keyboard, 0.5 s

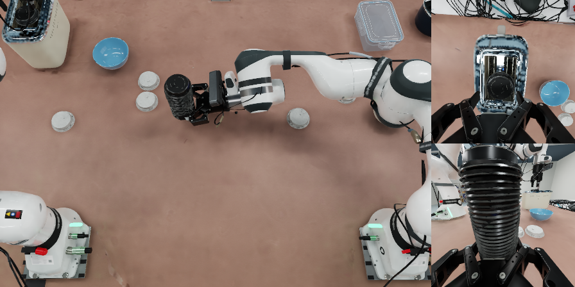R -135 953 507, -97 26 -1, -1 1 100, 84. L -680 819 815, -5 100 0, 100 5 8, 88. Camera 1034, -1 93 36, 100 1 0

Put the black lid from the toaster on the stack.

R> x11
